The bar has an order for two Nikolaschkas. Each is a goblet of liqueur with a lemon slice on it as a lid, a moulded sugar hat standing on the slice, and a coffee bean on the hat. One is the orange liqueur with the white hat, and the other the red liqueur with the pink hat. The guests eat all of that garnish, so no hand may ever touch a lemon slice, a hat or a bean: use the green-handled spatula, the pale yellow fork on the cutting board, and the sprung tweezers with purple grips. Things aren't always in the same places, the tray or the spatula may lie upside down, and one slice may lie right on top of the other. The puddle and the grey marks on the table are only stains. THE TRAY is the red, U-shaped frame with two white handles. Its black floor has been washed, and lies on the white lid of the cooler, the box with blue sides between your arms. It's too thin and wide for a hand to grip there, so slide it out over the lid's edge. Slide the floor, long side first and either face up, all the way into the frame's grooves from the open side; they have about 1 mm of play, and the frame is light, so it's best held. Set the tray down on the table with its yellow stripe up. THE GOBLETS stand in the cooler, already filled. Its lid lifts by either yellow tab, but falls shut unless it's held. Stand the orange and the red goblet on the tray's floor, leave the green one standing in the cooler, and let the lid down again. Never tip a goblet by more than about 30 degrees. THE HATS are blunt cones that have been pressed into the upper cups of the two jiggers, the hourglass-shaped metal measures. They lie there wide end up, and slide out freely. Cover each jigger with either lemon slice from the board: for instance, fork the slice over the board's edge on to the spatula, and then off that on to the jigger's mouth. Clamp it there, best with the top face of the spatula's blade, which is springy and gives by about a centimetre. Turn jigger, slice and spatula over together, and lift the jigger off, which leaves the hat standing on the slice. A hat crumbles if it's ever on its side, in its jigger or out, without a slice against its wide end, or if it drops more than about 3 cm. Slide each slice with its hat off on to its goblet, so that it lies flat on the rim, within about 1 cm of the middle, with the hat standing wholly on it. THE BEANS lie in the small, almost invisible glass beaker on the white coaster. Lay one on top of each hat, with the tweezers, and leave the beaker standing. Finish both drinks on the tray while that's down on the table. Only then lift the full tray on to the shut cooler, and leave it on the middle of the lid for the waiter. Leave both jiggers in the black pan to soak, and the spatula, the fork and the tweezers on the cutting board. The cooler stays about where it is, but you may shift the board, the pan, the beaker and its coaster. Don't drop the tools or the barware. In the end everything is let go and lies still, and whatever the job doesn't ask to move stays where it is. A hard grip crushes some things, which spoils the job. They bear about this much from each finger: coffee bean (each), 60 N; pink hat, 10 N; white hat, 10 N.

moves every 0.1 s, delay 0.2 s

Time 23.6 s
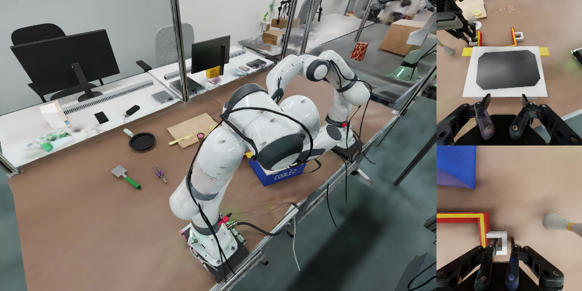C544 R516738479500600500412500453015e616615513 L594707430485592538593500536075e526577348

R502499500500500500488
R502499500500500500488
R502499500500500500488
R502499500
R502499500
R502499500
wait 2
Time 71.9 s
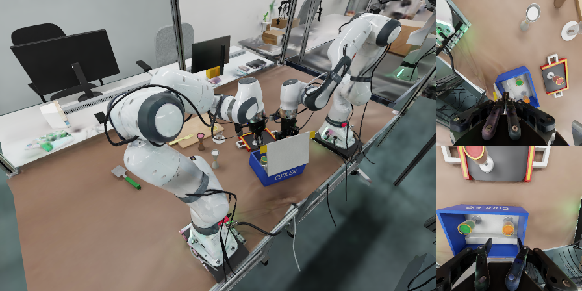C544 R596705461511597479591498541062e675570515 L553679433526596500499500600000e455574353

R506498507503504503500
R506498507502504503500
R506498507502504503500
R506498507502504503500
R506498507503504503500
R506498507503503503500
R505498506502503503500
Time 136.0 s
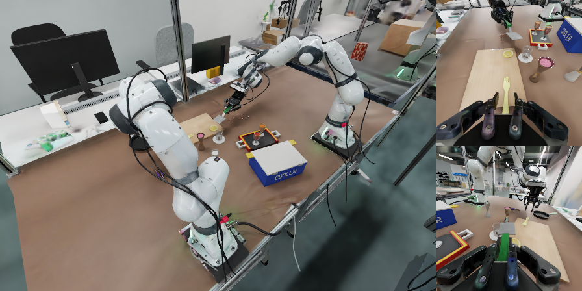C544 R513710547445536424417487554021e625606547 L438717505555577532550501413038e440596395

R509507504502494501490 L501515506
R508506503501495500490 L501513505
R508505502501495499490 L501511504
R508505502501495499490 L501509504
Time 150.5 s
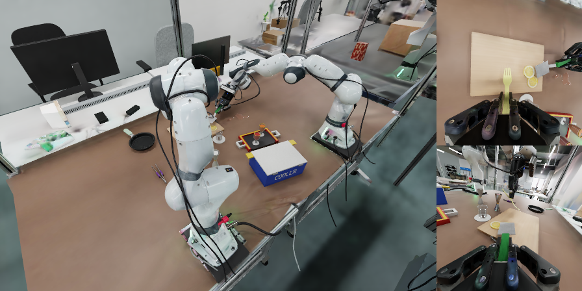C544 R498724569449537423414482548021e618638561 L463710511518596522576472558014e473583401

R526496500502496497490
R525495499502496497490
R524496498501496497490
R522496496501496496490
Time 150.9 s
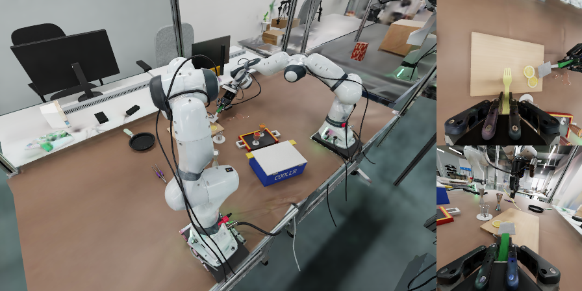C544 R501724571448537423414482548021e619636561 L463710511518596522576472558014e473583401

R520496495502496496490
R518497494502496497490
R517497494502496497490
R517497494502496497490
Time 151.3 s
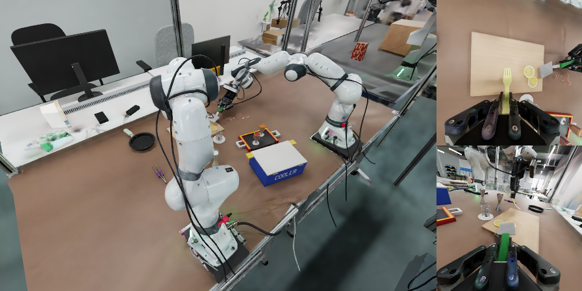C544 R502724571449537423414482549021e619635562 L463710511518596522576472558014e473583401

R516497494502496497490
R516497494502496497490
R516497494502496497490
R516497494502496497490
R516497494502496497490
R514497494501497497490
R511498496501498497490
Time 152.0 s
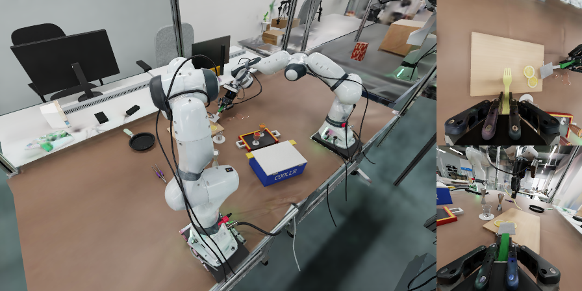C544 R504723571450538422413482547021e619633561 L463710511518596522576472558014e473583401

R507501497
R505503497
R503505497
R503505498
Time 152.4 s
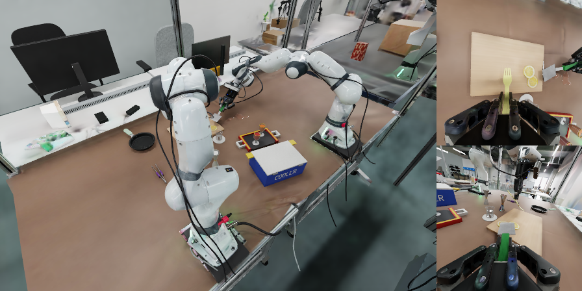C544 R506721570452539422413483546021e620631561 L463710511518596522576472558014e473583401

R502505498
R502505498
R502505498
R502505498
R502505498
R502504498
R501504498
R501503499
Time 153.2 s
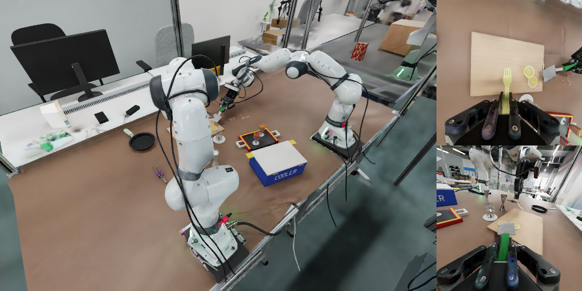C544 R506722570452539421412484545021e620631561 L463710511518596522576472558014e473583401

R500503500
R500502500
R500502501
R500502500
R500502500
R500502500
R500502500
R500502501
R500502501
hold
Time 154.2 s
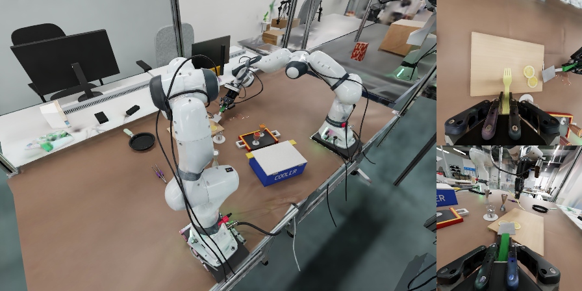C544 R506722570452539421412484545021e620631561 L463710511518596522576472558014e473583401

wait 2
R506499504499504499490 L507500504500498500490
R512496508498508498490 L515499509499497501490
R520496514497514496490 L522501513499496501490
R525495519496519496490 L526503516499495502490
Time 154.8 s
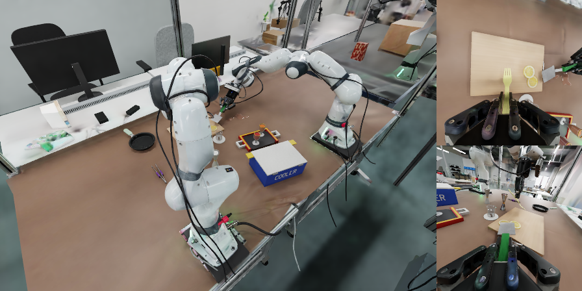C544 R508723570452540422412485546020e620628561 L464710511518596522575472560014e474583401

R529497521494524496490 L524511518499495502490
R532501522492527496490 L521518519500495502490
R524501516494521498490 L512518516500497501490
R521505513494519499490 L506519514
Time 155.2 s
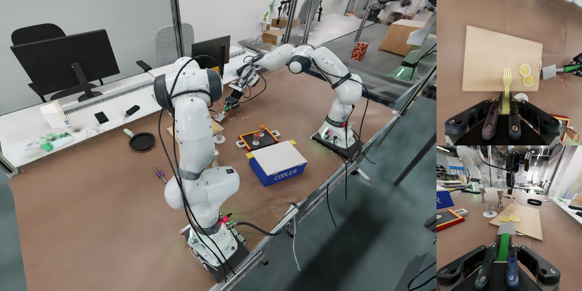C544 R516725576442542430421493561020e623621560 L473711514515597521573475564014e476584402

R515506512494519500490 L501516512501498501490
R512508512495518500490 L500514512
R509506510496515500490 L500510511
R500505505497512501490 L501509510
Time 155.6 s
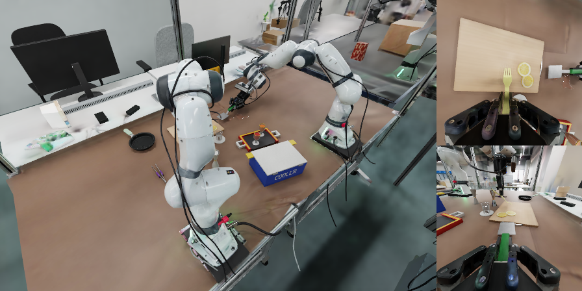C544 R524728580433541438431499573020e626615560 L475716515515597521571475565014e477586405

R492503502498509502490 L500508509
R488503500498507502490 L499508508
R486503500499506503490 L499508508
R486505501499506503490 L499507508
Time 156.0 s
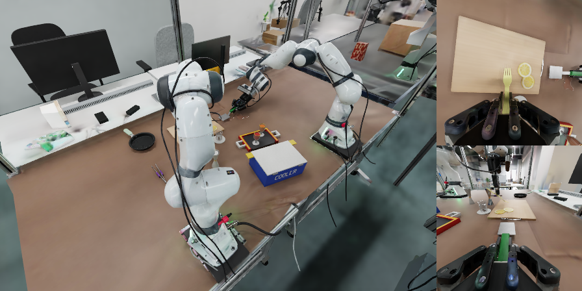C544 R526731580430541441436501577020e627614560 L475717516515597521571475566014e477587407

R486507502499506503490 L500507508
R487509502499506502490 L500507508
R487509502499506502490 L500507508
R488507503499506502490 L500506508
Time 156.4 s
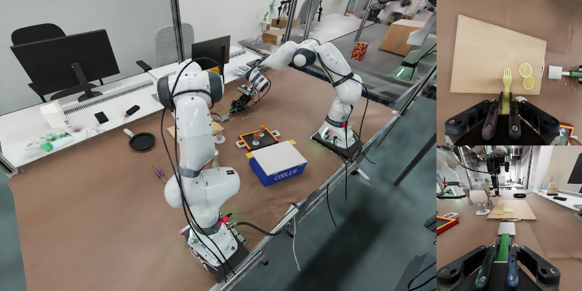C544 R524732579430540441437502577020e626614560 L475718516515597521571475566014e477587407

R489505504499505503490 L499505508
R489504505500505503490 L499504508
R489504506500505503490 L499503508
R489503506499505503490 L499503508
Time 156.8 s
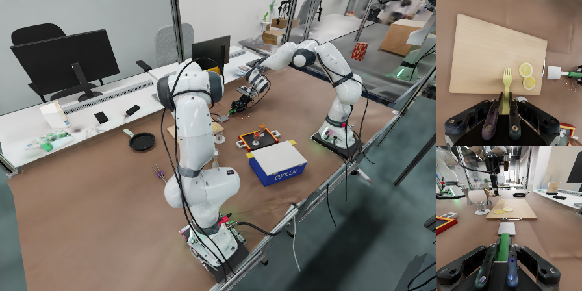C544 R524733578429540442437502578020e626614560 L475719516515597521571475566014e477588407

R490503505499505502490 L500503508
R490503505499505502490 L500504507
R490503505499505502490 L500503505
R490503505499505502490 L500502503
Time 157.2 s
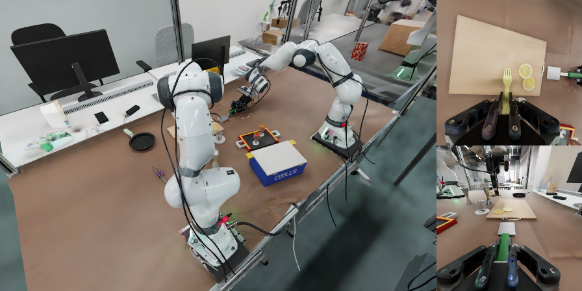C544 R524733578429540442437502578020e626614560 L475719517514597521571475566014e477588408

R490503505499505502490 L499501503
R492503504500503502490 L499501502
R494503503 L500501502
R496501504 L500501502
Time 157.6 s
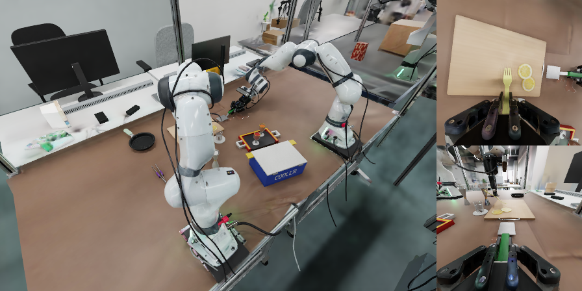C544 R522733578427540444440502580020e626615560 L475719517514597522571475566014e477588408

R496500505 L500501502
R496499505 L500501502
R495499504 L500501502
R495499504 L500501502
R495499503 L500501502
R495499504
R495499504
R495499504
